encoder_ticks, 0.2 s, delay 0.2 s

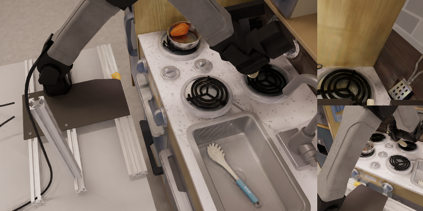R joints -17 130 82 3 -74 -65, 522 -4 127, 47 86 -19, 85 -39 35, 8. Camera 101 -533 675, 17 56 -81, 96 -29 0
1850,3531,2985,2082,1207,1307,8

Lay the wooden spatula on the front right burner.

1795,3373,2765,2194,1336,1519,0
